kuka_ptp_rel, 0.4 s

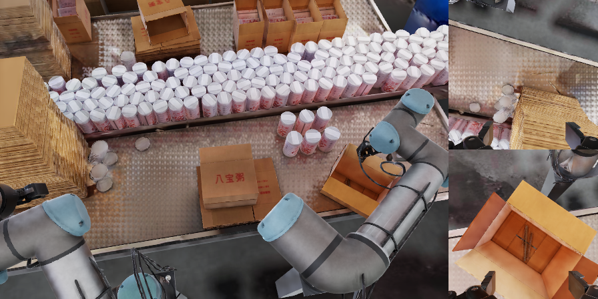R joints 34 -110 114 -92 -94 -46, 286 -517 273, -7 0 -100, 16 99 -2, 87. L joints 107 -127 94 -80 -91 2, 219 510 512, 36 10 -93, -27 96 0, 87. Camera -116 70 1254, 47 -8 -88, -16 -99 0

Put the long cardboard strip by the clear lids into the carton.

END
